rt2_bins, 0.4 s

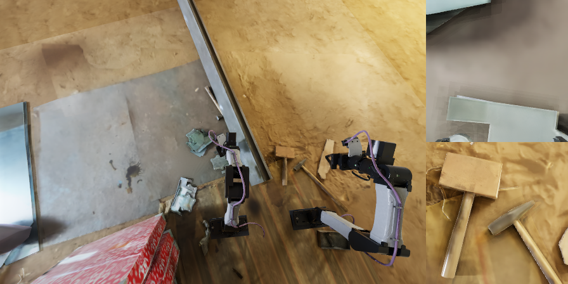R 271 -274 418, 45 0 -89, 0 -100 0, 90. L 452 220 95, 36 23 -90, 39 -92 -8, 42. Camera 147 304 1204, 30 -3 -95, -10 -100 0

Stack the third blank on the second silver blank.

0 128 128 128 128 128 128 0 163 138 133 130 130 141 137
